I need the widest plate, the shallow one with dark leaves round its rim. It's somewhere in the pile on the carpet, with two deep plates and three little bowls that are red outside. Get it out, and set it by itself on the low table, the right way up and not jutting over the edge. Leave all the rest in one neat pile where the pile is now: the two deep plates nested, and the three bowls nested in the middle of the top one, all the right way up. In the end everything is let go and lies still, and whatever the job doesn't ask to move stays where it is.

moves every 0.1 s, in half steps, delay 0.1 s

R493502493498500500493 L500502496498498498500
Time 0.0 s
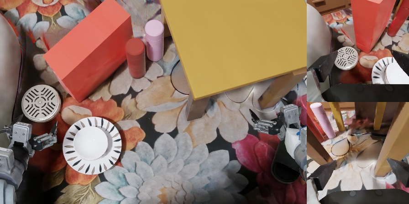C574 R583778329473559576594502533101e610713184 L417775320515556582598501481102e420720170

R485504487496500500493 L502504494498498496500
R466506473494500502488 L503508488497496492491
R455510462492498503491 L503514482493492487491
R436514449490498503487 L504520474489490483483
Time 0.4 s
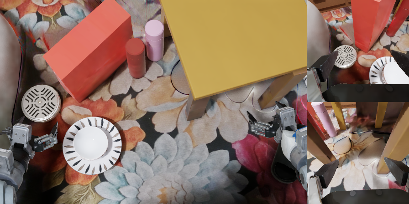C574 R577780324472562573594504533087e609713181 L418777317516558580599493485093e421720168

R428516442488498503491 L506520470490488481487e509496487
R408516428484496505488e494486473 L505522466488486477480e509494485
R404516424482498503492e496486476 L509528463486486475486
R392516427482496505488 L505528462486486475479
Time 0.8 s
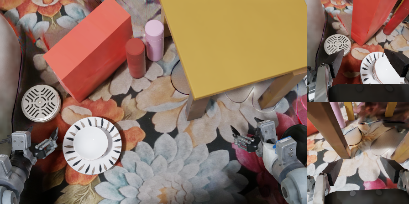C574 R562784312471569566594509532075e606713177 L420781311519561577597477495073e424719166

R387514437481496507491 L505530460486486475486
R386510451481498507487 L503530460486484475479e501488482
R381506462481498507491e505524543 L507530460486484475486e493484481
R375500478481498507488e567518608 L508534456484486477479
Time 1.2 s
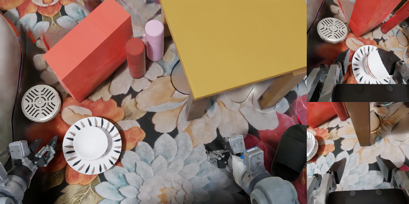C574 R536788299467578553594519530060e604717184 L422787302523565572590457510047e427719163

R375502482480494502492 L509532459484486475485
R372502492480492502488 L503530460486484475479e495488488
R368502495480492504491e494546648 L503530462486484475486e483482485
R379506504480494502487 L506536456484486477485
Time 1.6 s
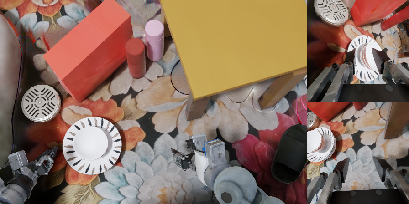C574 R513789297464584540592526529048e607723205 L424792295527567569579444523026e427717161

R381506506478496504491 L510534457484486475491
R387510513475496506488e438532625 L507532458484486475494e463472487
R400514522476496504492e436522623 L506534456484486477500e461470489
R413520533474496504495 L510534455484486475500
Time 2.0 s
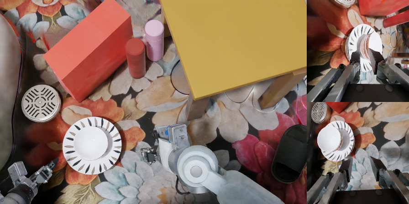C574 R490790298459588523590536525034e596730231 L426797288533568565564433538017e423713159

R417522535470498504500 L510536455484486475500
R436526543472498502500e448482620 L505532460486488477500e472480496
R446526544474498502500e462468619 L505530462486490479500e466476497
R465526539478498500500 L505526468487490485500
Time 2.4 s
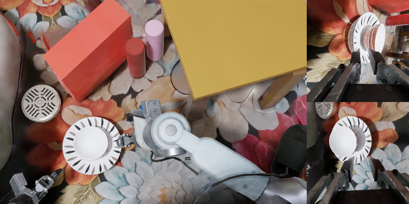C574 R472794305454589500588545517033e584728254 L428804280540568561546427551017e418709157

R469520532484498501500 L506522472491492487500
R480516520488500501500 L505512482495494490500e466476501
R489512515492500499500e494472550 L501510486497496494500e452470504
R495506508e501478534 L503508488
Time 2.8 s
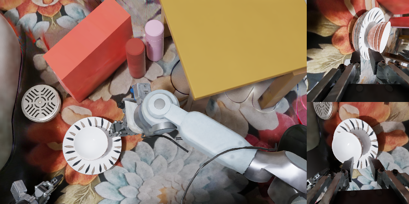C574 R468797308453588492587548514033e580724264 L428805277541567561539426555017e415707157

R503504506 L505506492
R504504502
hold
hold
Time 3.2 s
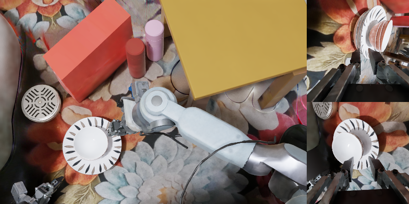C574 R468797308454588492587547514033e580723267 L428806276542568561539426555017e413705158

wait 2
R498512500500500504500 L500502500
R496524496497500508500
R497544492497500510500e513490509 L502504502e461478513
R493556487497500512500e513486515 L502504504e448472518
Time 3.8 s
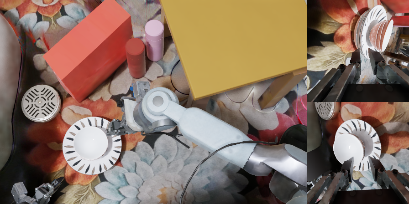C574 R465801308448585491584553513033e580722267 L428806277541567562538426555017e411705158

R495554494 L506510497
R488544497 L508512497
R476534496 L506510502e466484519
R476534494e479484530 L503508506e456480524
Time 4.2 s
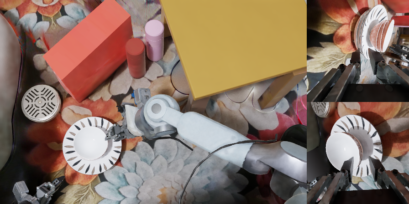C574 R462810306445583491582555513033e579721270 L429808278541567561538426555017e404701161

R484532495e485476537 L506510498
R492528499 L508510501
R490518499 L504510504e478494518
R490514497 L503510506e472490522
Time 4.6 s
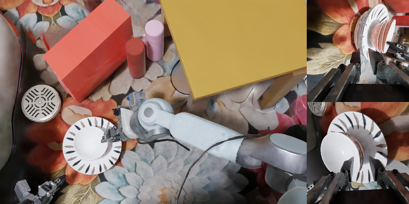C574 R460815306446584491583555513033e576718274 L430809279542567561538426556017e400700164

R494508500500500500476e496478528 L504510500
R498504498500500500476e499472534 L506506500
R506502504502498498475 L502504502
R502500500500500500487 L502504502e483492515
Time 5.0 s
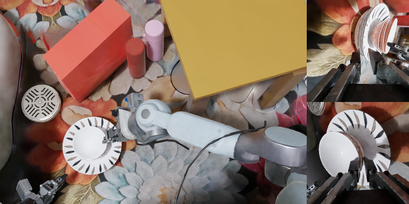C574 R459816306446584491583555513011e575716277 L430811279542568561539426555017e397698167

R500500500500500500490 Le483492513
R500500500500500500490e499490512
R500500498500500500490e499490512
hold
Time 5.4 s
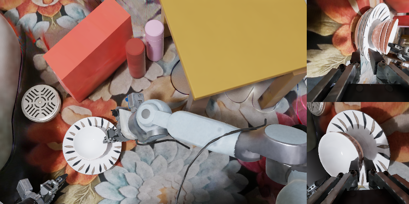C574 R459816306446584491583555513011e575715278 L431811279542568561539426556017e396698168

hold
hold
R500494500
R500488500
R498476500
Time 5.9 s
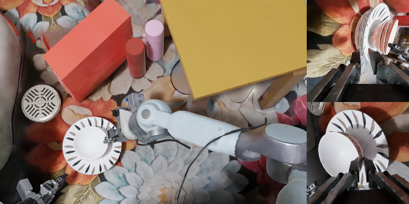C574 R461816306447584491583554513011e576714279 L431811279542568561539426555017e396698168

R494464500500502502490e512478519
R494450496500508502490e525476516
R501446490502510502490
R512450473500514504490
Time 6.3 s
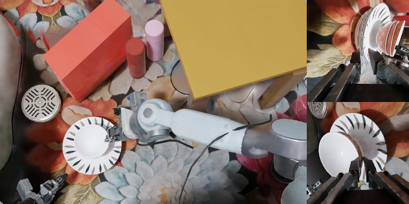C574 R462809306447585494584553509011e582712279 L431811279542568561539426555017e396698168

R521454464500518504490
R536464449500524504490
R545468441498528504490
R555474438498528504490
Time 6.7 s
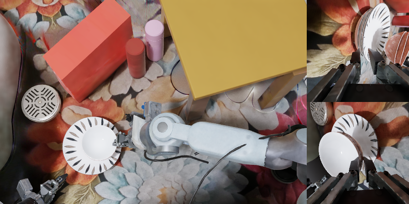C574 R472803299447585505584553493011e595711272 L431811279542568561539426555017e396698168

R559476441500528504490
R563478445500526504490
R563480447498524504490e568496429
R551482460500522504490e555496436
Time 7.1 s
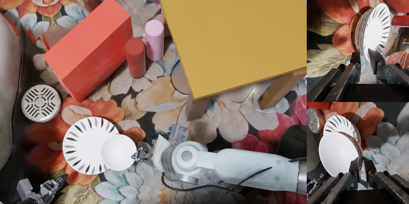C574 R488801289449585516581553476011e610711261 L431811279542568561539426555017e396698168

R543484467500518504490
R526486478500510504490
R513488487500506502490
R500488494
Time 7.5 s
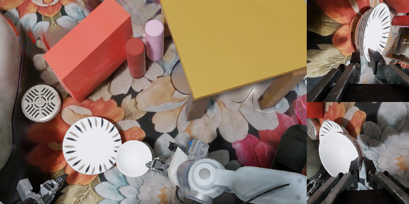C574 R496800285451585520578553467011e617709253 L431811279542568561539426555017e396698168

R494490498
R494494500
R494496500
R494496500
R494496500
R494496500
R496496500
R496498500
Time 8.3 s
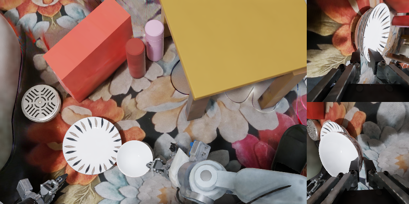C574 R495799285450584521578554467011e618709252 L431811279542568561539426555017e396698168

hold
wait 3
L503506506
L507512511
L514524519
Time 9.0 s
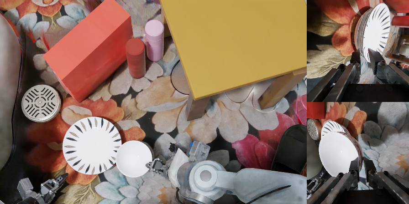C574 R495799284450584520577554467011e618709252 L431812280542567561539426555017e396700169

L518534526e506532531
L520534528e505532533
L516532525
L511522517
